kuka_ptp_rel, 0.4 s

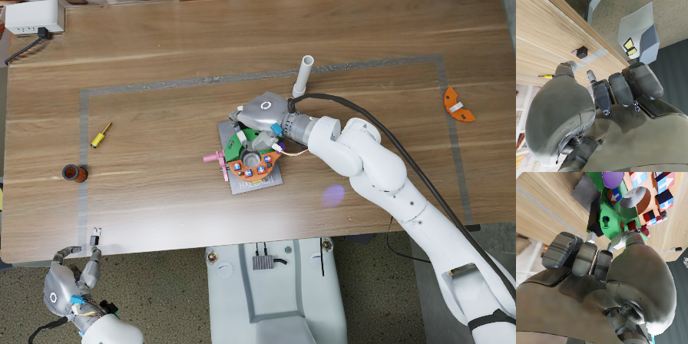R joints -26 -33 -40 -101 -34 -1 41, 551 42 147, -6 27 -96, -93 -36 -4, 24, tips -54 -144 235, -53 -176 234, -27 -142 136, -6 -143 132, 16 -145 128. L joints 101 18 -6 -139 31 63 17, 332 456 62, 50 -4 -87, 12 99 3, 27, tips -48 151 226, -47 186 226, -21 153 128, -1 156 123, 20 157 118. Camera 347 29 888, 16 -2 -99, -11 -99 0

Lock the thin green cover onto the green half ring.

R: PTP_REL {A1 0.29, A2 0.22, A3 -0.36, A4 0.43, A5 -0.08, A6 -0.05, A7 0.35}
R: GRIP(10.3)
L: PTP_REL {A1 -0.29, A2 -0.89, A3 -0.30, A4 0.69, A5 0.01, A6 -0.35, A7 0.61}
L: GRIP(29.8)
